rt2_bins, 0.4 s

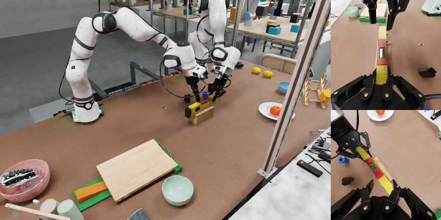R 467 9 184, 13 26 -96, 82 -56 -4, 63. L 458 152 117, 1 -57 -82, -100 -1 -1, 34. Camera 1270 -850 857, -67 51 -55, 61 79 -1

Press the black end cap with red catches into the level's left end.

0 134 140 126 138 119 182 74 128 129 128 128 128 128 255
